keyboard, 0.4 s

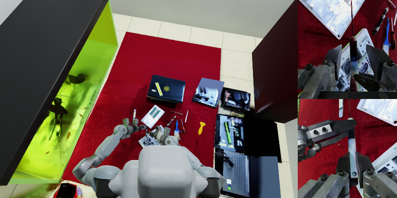R 7 1437 390, -60 67 44, 75 67 0, 9. L -4 1439 432, 64 70 32, 74 -67 -1, 36. Camera 1538, 1 90 44, 100 -1 0

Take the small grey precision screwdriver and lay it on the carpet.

R> x9 L> x36
